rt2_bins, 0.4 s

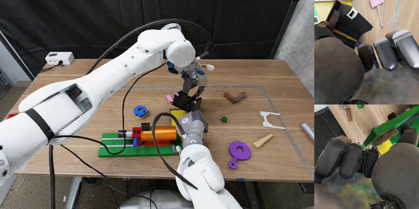R 425 -114 86, 30 -51 -81, -94 -1 -34, 66, tips -66 -128 229, -63 -206 229, -27 -140 130, -8 -146 122, 9 -152 116. L 556 -89 128, -1 44 -90, 73 -61 -31, 66, tips -68 135 220, -71 216 219, -28 152 127, -8 158 118, 9 162 111. Camera 64 4 642, 67 3 -74, 2 -100 -2

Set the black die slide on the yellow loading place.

0 125 136 155 129 129 127 75 128 128 128 128 128 128 128 128 128 128 128 128 128 128 128 128 128 128 128 128 128 104 128 128 128 128 128 128 128 128 128 128 128 128 128 128 128
